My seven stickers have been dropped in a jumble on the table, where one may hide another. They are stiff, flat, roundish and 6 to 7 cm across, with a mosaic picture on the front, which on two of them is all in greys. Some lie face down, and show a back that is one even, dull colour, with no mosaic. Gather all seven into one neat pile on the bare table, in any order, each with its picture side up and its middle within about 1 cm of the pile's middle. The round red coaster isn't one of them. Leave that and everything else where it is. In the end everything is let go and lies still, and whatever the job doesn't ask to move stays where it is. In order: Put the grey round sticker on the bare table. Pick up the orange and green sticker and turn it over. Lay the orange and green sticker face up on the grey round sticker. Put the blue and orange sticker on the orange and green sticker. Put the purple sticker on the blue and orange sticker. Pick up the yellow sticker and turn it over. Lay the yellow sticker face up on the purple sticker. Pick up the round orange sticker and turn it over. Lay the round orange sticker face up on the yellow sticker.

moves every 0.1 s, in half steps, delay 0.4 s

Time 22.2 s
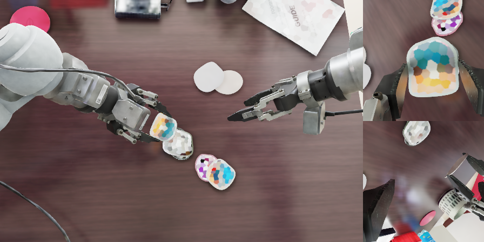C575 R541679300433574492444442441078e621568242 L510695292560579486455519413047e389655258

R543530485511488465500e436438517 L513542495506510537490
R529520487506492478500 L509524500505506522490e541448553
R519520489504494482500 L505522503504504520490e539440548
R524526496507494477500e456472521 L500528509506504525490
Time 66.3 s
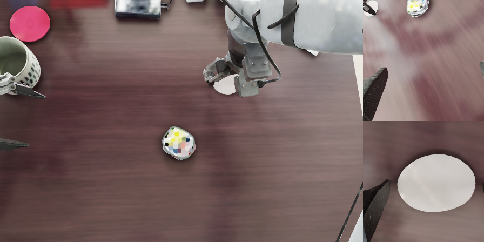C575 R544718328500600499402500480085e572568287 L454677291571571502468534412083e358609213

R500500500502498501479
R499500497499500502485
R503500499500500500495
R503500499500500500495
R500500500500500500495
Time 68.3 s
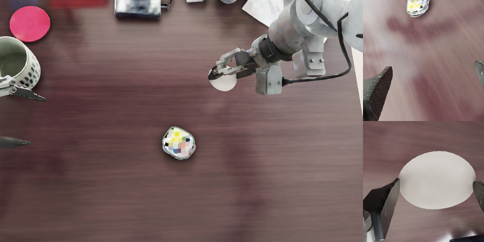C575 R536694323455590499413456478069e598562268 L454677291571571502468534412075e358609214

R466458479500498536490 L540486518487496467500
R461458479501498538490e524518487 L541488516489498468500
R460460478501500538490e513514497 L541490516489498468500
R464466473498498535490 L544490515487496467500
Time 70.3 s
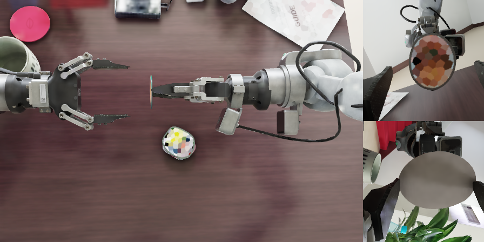C575 R500662304400496495505403475069e614592269 L496662301600491500502525403075e367633241

R496498503e510514494 L517502497
L516504499
L513504497e507524495
L505504498e504522491
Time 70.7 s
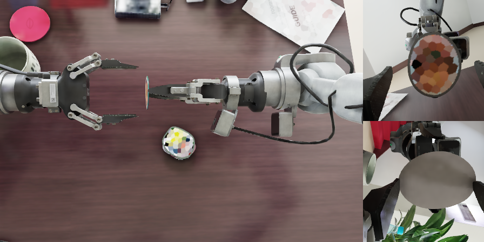C575 R499662304400494495507403475069e614593270 L499662301600491500502525403075e368636241

hold
hold
L503504499
L501504498
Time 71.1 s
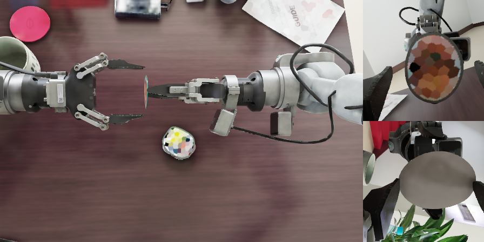C575 R499662304400494495507403475069e614595269 L501662302600491500502525403075e369639241

L501504498
hold
hold
hold
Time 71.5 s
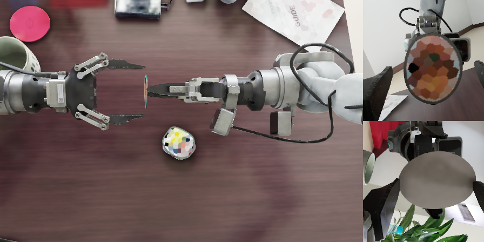C575 R499661304400494496507403475069e614595269 L502662301600491500502525403075e369640240

hold
L500500500500500500474
L500500500500500500474
L500500500500500500481
L501500498500500500494e503516490
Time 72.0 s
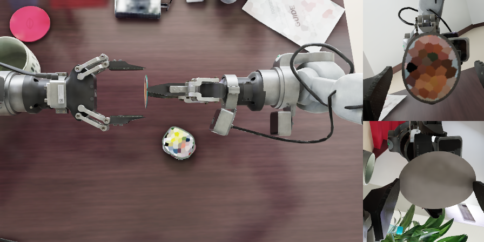C575 R499662304400494496507403475069e614595269 L502662301600491500502525403075e369640240

L501500498500500500494e503516490
L501500498501500498494
L501500498500500500504
hold
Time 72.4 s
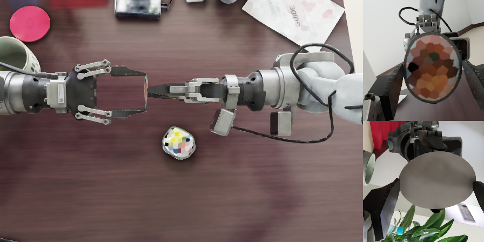C575 R499662304400494495507403475069e615595269 L501662301600491500502525403055e369640240

hold
hold
hold
R502498501500500500522 L501500498500502500490
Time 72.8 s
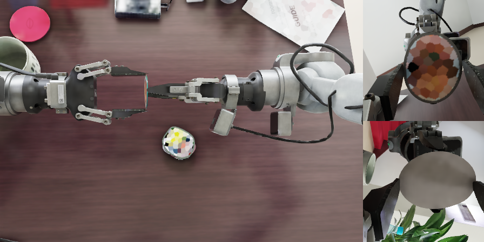C575 R499662304400494495507403475069e615595269 L502662301600491500502525403055e370641239

R502498501500500500522
R526502502501500498517 L479506497501500503490
R550506502500500496505 L458512495503500508490
R564514505501500480500 L468526489505504522490e486490473
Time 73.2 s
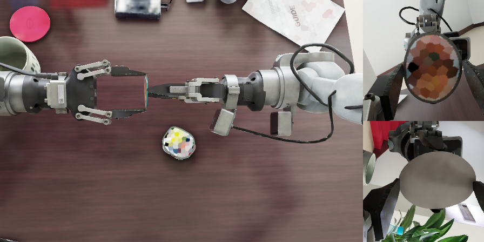C575 R499662304400494495507403475072e615595269 L502662301600491499502525403055e369641238

R561516503501502467500 L492532485506508532490e492494485
R557510501501502462500e535452428 L512526486508508533490
R556512494501500462500e528456434 L518528486508508533490
R555514496502500463500 L523526489508508533490
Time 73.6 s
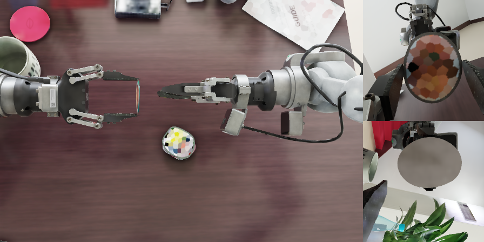C575 R507664304400500495501403476089e618592264 L497667299600500497498526403055e368639237

R556516494502502463500 L523528489507508535490
R557520493500502464500 L528526489507510535490
R555520492500500464500e477424480 L528526489508510533490
R555522492501500462500e459408493 L529526487508510533490
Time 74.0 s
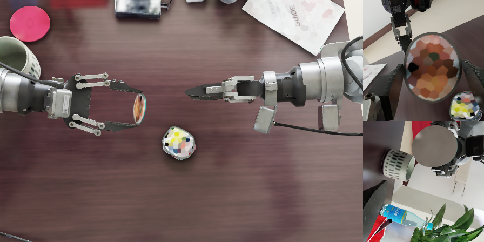C575 R518667304404527496475406476089e622583253 L499675296596525493485528405055e368638238

R558526491500502460500 L527530486507510535490
R557528488499502462500 L528528489507510535490e533510554
R553526488501500462500e437418505 L528528489506510534490e538510559
R553528488499500462500e421412515 L529526492506510532490
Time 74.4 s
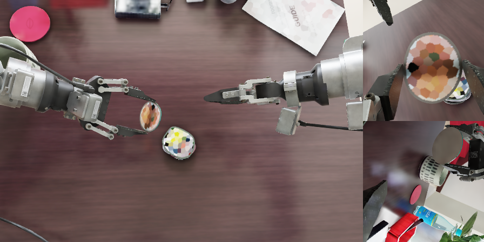C575 R528671303412548497454414477089e621573246 L503681294588547490475527407055e370637244

R558532486498500459500 L526528493508510533490
R556534485499502462500 L522532491507510535490
R553532484499502462500e420442517 L522532491507510535490
R551534483499500462500e409444526 L521534493507510535490
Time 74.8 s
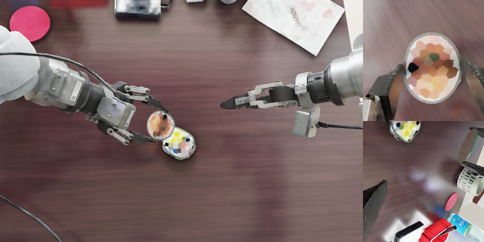C575 R540677302431572498430432477089e610556246 L509690292570570487461522411055e378638257

R553536484499500462500 L520538496506510537490
R546542483498502463500 L517538497506510537490
R537544483497500465500e421480539 L514538498506508534490
R520528486497498479500e438488532 L508524502503504521490
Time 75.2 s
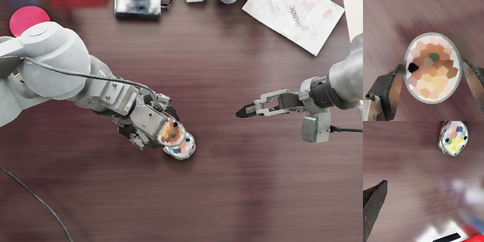C575 R550684300453588499414454478089e595545249 L513697290549586487451516415055e390635271

R507512490497498492500 L505524503503504521490e556458541
R504504496 L502530505505506527490e570416552
R504502497 L504526504506506523490
R505502498 L494524513505502516490
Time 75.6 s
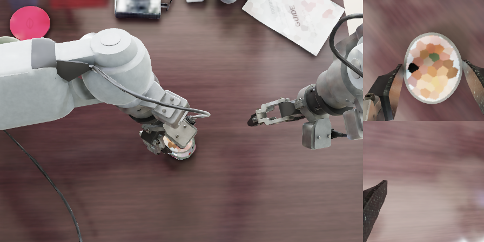C575 R557691298473596499406474479089e583540254 L516704289529595488443507418055e405628284

R505502498e484496505 L490520515505500509490
R504502497e482496505 L496520507502500505490
L500516504
L500516504500500504490
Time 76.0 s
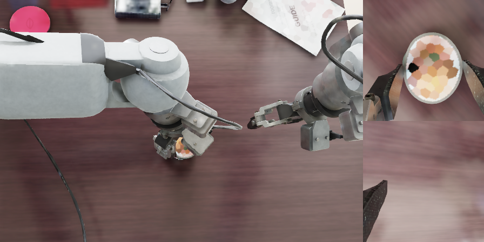C575 R558692298474596499406474480089e580539256 L517709288516598490440501420055e415617292

L499516506e517486506
L498514504e517482506
L495506506
L497502505
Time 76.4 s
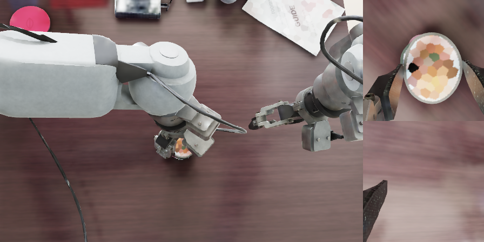C575 R558692297474597498405475479089e578539256 L517712289513599490439500420055e418615293

hold
hold
hold
hold
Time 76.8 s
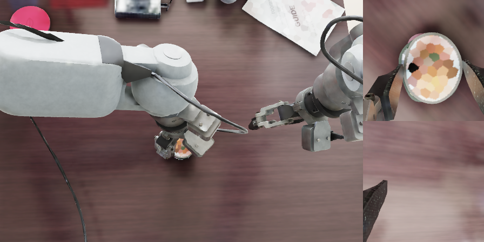C575 R558692297474597498406474480089e578539256 L517714289512599490440499420055e420613293

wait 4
L500498500501500503536
L500498500501500503536
L498478499500500500528
L496460500500500500510e496456500
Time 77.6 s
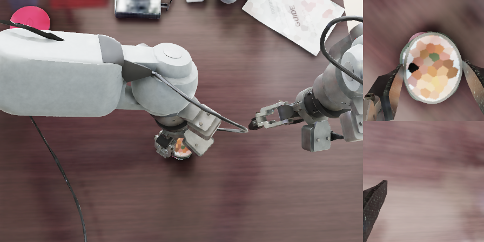C575 R558692297474597498406474480089e578539256 L517714289512599490440499420055e420613294

L493434501e491436496
L485422504
L478418500
L478416500
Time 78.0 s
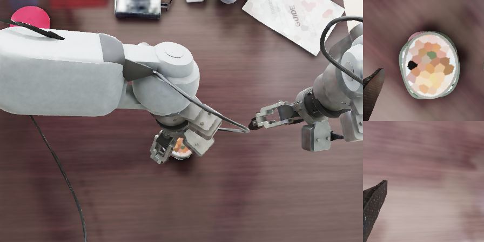C575 R558692297474597498406474480089e578539256 L516710289512599489440498420089e419609293

L487448500e486450488
L497480501e500470496
hold
L499502497
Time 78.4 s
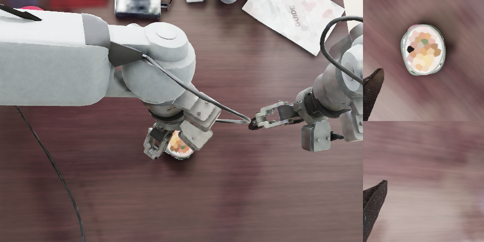C575 R558692297474597498406474480089e578539256 L512695289511599490440499420089e416599292

hold
hold
hold
hold
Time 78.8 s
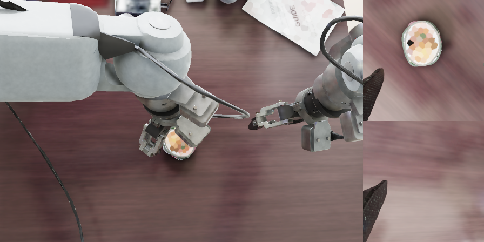C575 R558692297474597498406474480089e578539256 L512693289512599491440499420089e415594291

hold
hold
hold
hold
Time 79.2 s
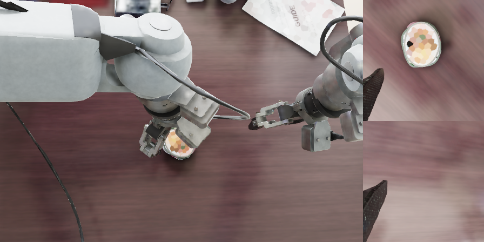C575 R558692297474597498406474480089e578539256 L512693289512599490440499420089e415594291

hold
hold
hold
hold
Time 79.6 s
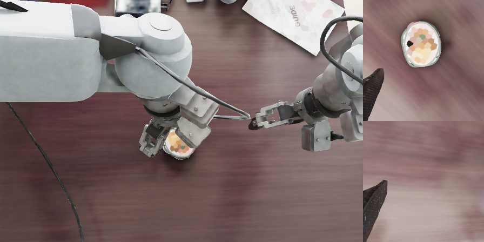C575 R558692297474597498406474480089e578539256 L512693289512599491440499420089e415594291

hold
hold
hold
hold
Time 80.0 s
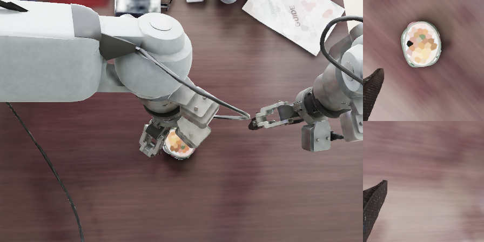C575 R558692297474597498406474480089e578539256 L512693289512599491440499420089e415594291

done
